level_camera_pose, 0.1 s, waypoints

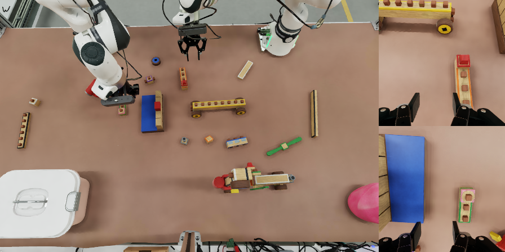R -301 805 451, -2 99 14, -99 0 -15, 51. L 3 817 675, 6 86 -50, -99 1 -11, 53. Camera 933, -2 94 35, 100 2 0
R425701363498599514401500485051 L501704419506586450401501489053

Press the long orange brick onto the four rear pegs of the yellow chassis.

R442698364497598521401500488052 L501704419506586450401501489052
